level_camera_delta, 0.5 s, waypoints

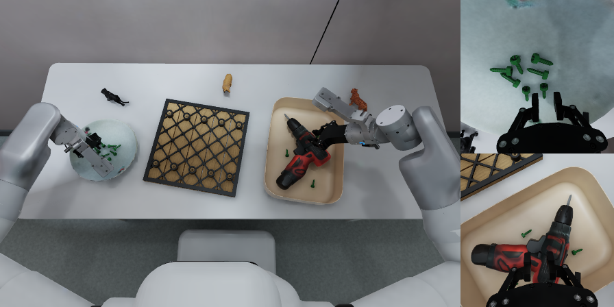R 258 737 302, -41 87 29, 58 0 82, 21. L -449 865 303, -10 99 10, -68 1 -74, 20. Camera 909, 1 95 32, 100 -1 0

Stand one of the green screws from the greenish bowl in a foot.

R500500500500500500499 L502528500499502501501
